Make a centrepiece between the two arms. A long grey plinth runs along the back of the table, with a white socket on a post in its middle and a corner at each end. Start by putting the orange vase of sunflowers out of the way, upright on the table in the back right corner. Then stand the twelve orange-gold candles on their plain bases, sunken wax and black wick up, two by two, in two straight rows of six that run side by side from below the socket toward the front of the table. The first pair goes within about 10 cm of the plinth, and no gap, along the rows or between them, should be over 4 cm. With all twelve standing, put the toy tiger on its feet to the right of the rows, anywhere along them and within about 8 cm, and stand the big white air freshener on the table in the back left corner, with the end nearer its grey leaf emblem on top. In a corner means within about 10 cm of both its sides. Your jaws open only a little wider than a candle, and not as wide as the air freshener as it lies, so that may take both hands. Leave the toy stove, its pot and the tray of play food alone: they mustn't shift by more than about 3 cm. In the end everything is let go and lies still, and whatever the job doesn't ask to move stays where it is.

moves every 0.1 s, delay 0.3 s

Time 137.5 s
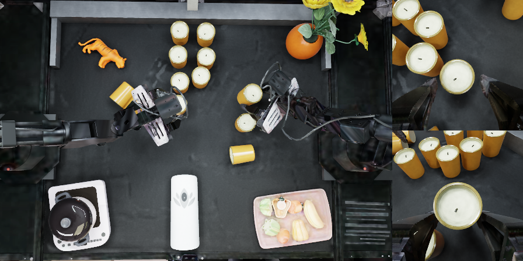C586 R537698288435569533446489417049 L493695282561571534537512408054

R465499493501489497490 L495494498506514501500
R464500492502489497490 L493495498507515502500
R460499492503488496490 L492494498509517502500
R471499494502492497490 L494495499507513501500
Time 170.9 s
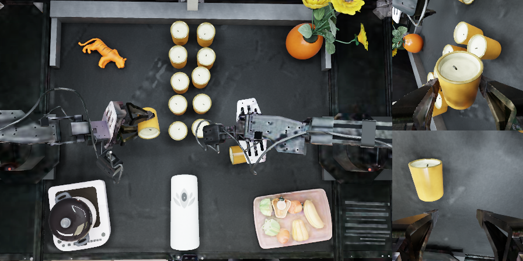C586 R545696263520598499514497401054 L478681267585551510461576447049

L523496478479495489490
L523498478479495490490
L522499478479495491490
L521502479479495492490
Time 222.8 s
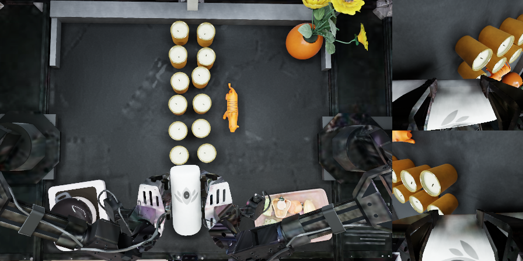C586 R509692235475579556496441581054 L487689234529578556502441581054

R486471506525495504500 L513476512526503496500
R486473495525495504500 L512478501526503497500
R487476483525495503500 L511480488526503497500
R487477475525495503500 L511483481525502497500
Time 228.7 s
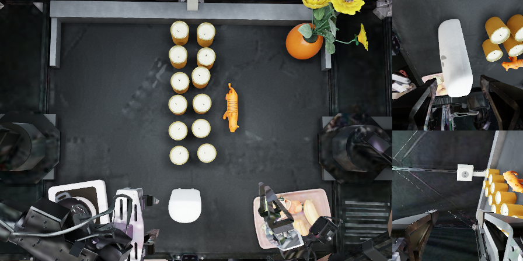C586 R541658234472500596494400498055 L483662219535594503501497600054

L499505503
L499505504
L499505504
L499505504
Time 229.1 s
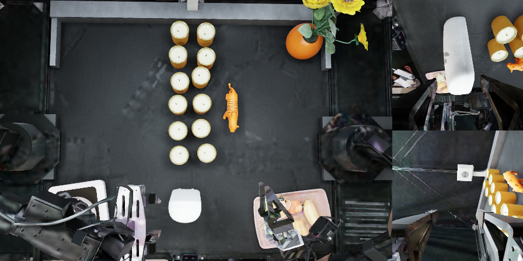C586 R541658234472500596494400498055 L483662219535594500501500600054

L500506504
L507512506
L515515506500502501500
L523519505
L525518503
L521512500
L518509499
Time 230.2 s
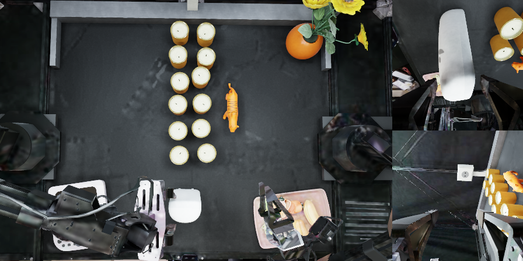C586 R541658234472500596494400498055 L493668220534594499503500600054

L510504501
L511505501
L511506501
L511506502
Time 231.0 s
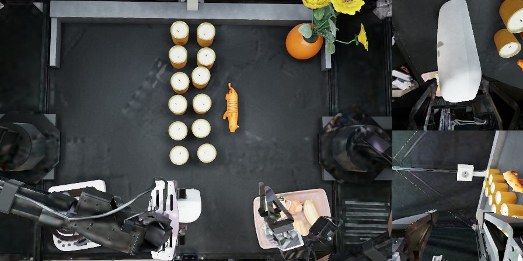C586 R541658234472500596494400498055 L498671220534594499503500600054

L504502502501500500460
L503503503501500500460
L503504503501500500460
L503502502501500500460
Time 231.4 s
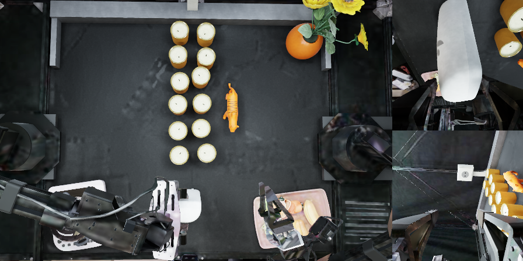C586 R541658234472500596494400498055 L498671220534594499503500600051

L503502502500500500460
L503502502
L503502502
L503502503
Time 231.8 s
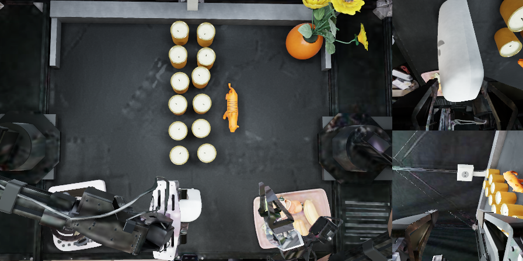C586 R541658234472500596494400498055 L498671220534594499504500600051

L503502503
L503502503
L503502502
L503502502
L503502503
L503502503
L500490504
L498478504
L484469509501495500490
L472461512500490498490
L464464515499487497490
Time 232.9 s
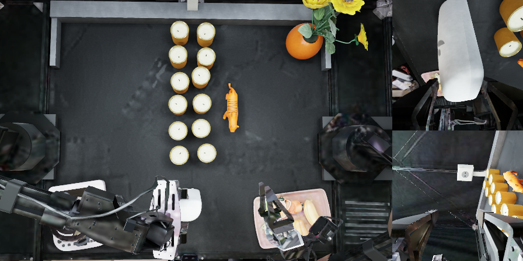C586 R541658234472500596494400498055 L498670221532595499504499600051

L460474515500488498490
L460483514500488498490
L472488510500492499490
L474491514500492499490
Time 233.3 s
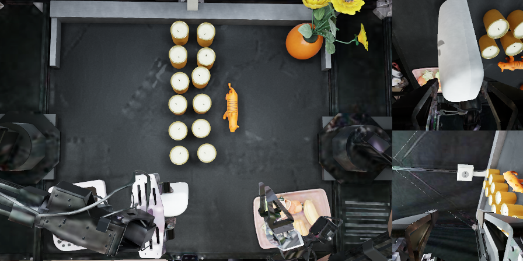C586 R541658234472500596494400498055 L488660226533594504489500599051

L472494521501490499490
L469493527501488499490
L478495520500492499490
L481498524500491499490
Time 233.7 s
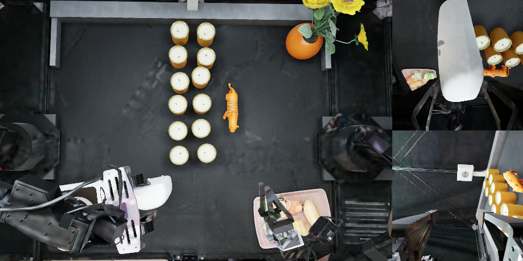C586 R541658234472500596494400498055 L477657231532594508478500597051

L480501530500489500490
L478501537501486500490
L484501527501490500490
L485503528501490500490
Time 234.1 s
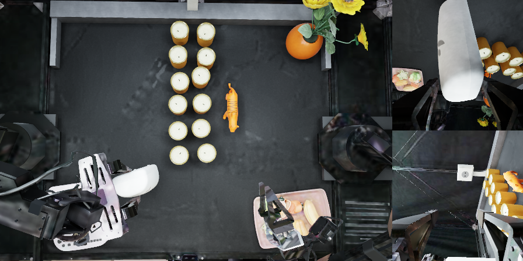C586 R541658234472500596494400498055 L469656239532594511467500594051

L484504531500489500490
L482505538500486500490
L487504528500490501490
L487505528501490501490
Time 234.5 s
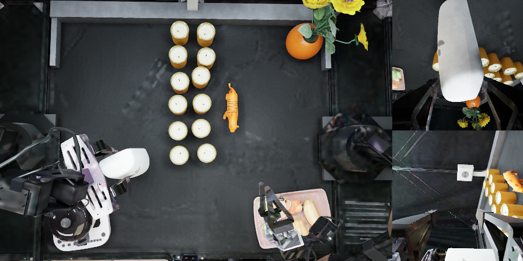C586 R541658234472500596494400498055 L463656249531594515456500590051

L485506531501489501490
L482507538500487501490
L488505528500490501490
L488505528501490501490
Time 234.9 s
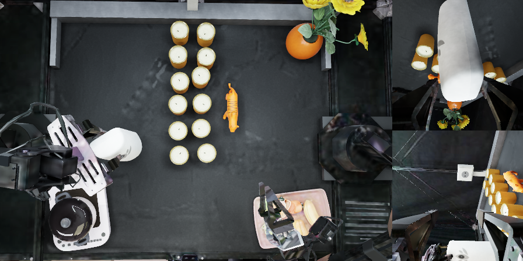C586 R541658234472500596494400498055 L457657260528594519445500583051

L486506530501490501490
L482507537500488501490
L487506529500491501490
L488507528500491501490
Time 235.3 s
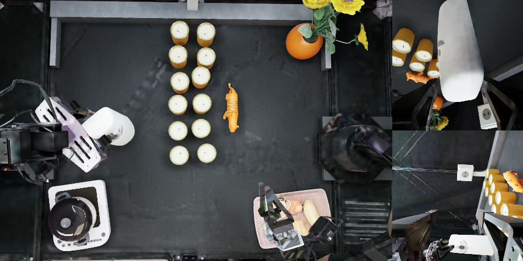C586 R541658234472500596494400498055 L452658270526594523434500575051

L486508530500490501490
L483507537500488501490
L487506528500490501490
L487506527500490501490
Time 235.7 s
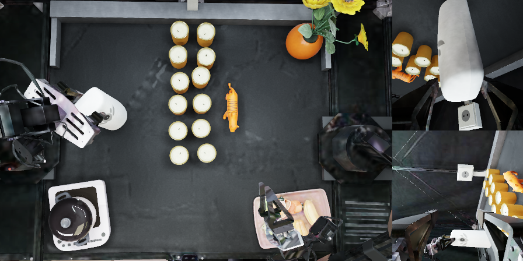C586 R541658234472500596494400498055 L447659281523594525425500566051

L487507529500490501490
L483508537500488501490
L487506529500491501490
L487507528500491502490
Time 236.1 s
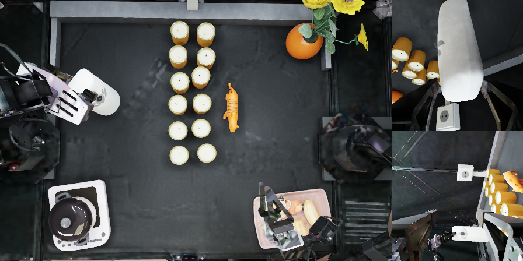C586 R541658234472500596494400498055 L441660291520594528417501556051

L487509531499490502490
L484509537499488502490
L488506528500491501490
L489505527500491501490
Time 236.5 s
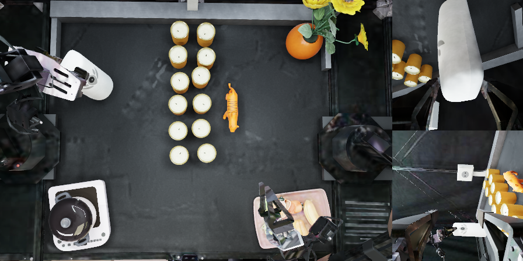C586 R541658234472500596494400498055 L436661302516594531411500545051

L489505531500491501490
L488505535500490501490
L486504538500488500490
L486504538500488500490
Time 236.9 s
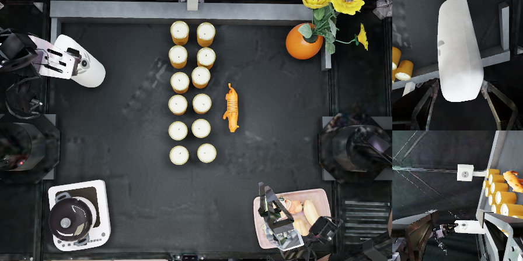C586 R541658234472500596494400498055 L430664311511594532406499534051

L490502530500491500490
L492505527500493500490
L493507525500493500490
L493507523500493500490
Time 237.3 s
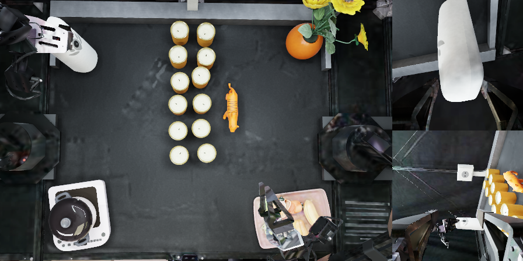C586 R541658234472500596494400498055 L424665323506594533402499520051

L496509518501496500490
L499511512
L499513509
L498513506
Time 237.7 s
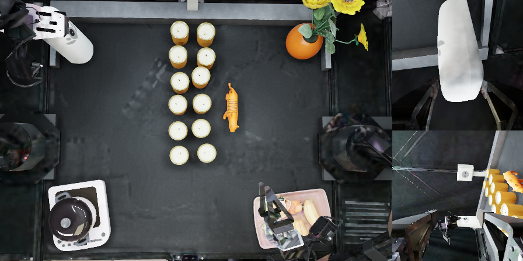C586 R541658234472500596494400498055 L422668329504594534401499514051

L498510504
L499510502
L499512502
L500514501
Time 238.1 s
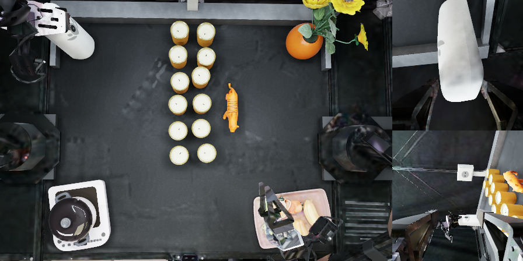C586 R541658234472500596494400498055 L421670331505594535401500513051

L499515501
L499516499497499502490
L499514498497499502490
L499514498496499502490
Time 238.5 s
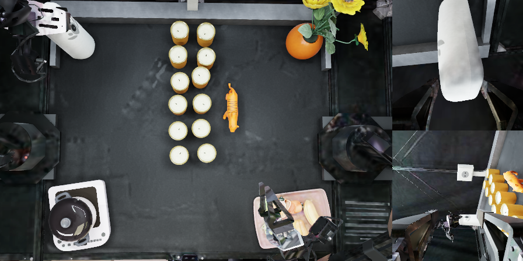C586 R541658234472500596494400498055 L422670332506593537401501513051

L498513498496499502490
L498514497496499502490
L498514497496499502490
L498515497496499502490
L498514497496499502490
L498514497496499502490
L499513498496499502514
L498513498496499502505
L498514497496499502500
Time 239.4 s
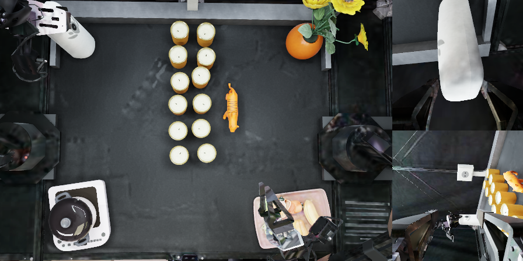C586 R541658234472500596494400498055 L422670332506593537401501513051

L498511498497499502500
L498509498498499502500
L498509498498499502500
L498499498498500502500
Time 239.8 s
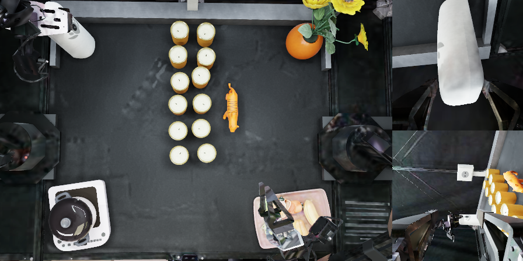C586 R541658234472500596494400498055 L422672332505593536401501513054

L499489498497500502500
L501474496
L503463495
L509467484
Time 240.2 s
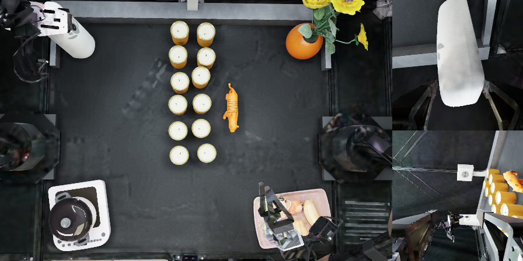C586 R541658234472500596494400498055 L421671332504594535401500512054

L516476475
L516486477
L514491480
L511493482
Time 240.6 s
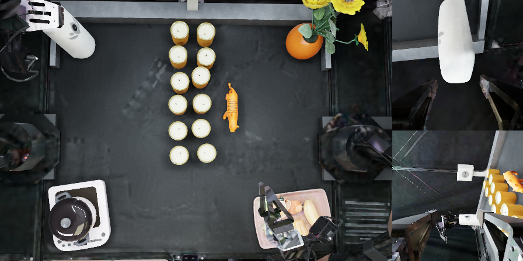C586 R541658234472500596494400498055 L423660327503594534401499511054

L512495483
L511496486
L508499492
L506499494
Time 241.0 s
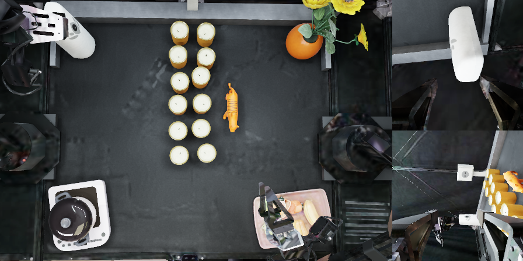C586 R541658234472500596494400498055 L427656320504594534401500512054

L506498494
L507499493
L507498493
L507499493
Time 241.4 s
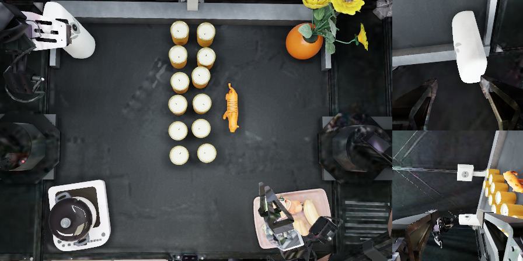C586 R541658234472500596494400498055 L428655317504594534401499512054

L507499492
L506500495
L504500498
L503501500
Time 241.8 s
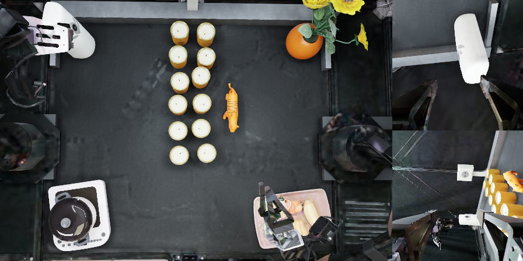C586 R541658234472500596494400498055 L429654315504594534401499512054

L503501500
L503502500
L503501501
L504501501
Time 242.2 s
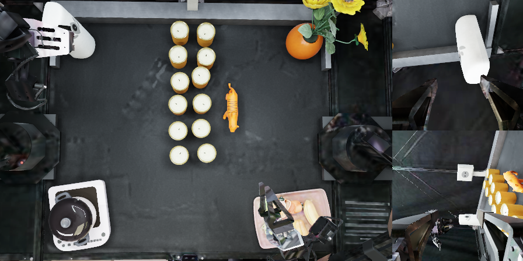C586 R541658234472500596494400498055 L430654314504594534401499512054

L504502500
L503502500
L503503500
L503502500
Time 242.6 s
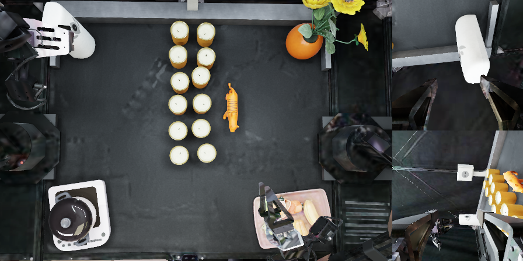C586 R541658234472500596494400498055 L430654314504594534401500512054

L503502500
L503502500
L503503500
L504502500
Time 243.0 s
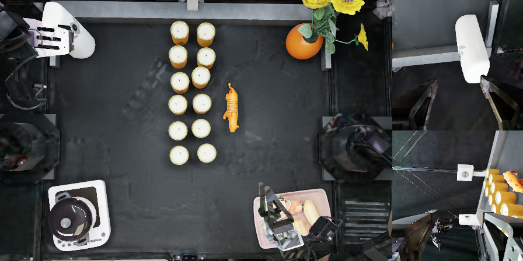C586 R541658234472500596494400498055 L430654314504594534401500512054

L503502500
L503503500
L503502501
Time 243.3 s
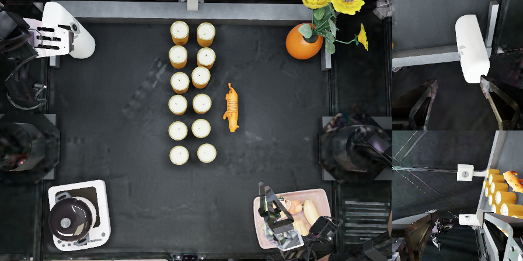C586 R541658234472500596494400498055 L430654314504594534401500512054

L503503500
L503503500
done
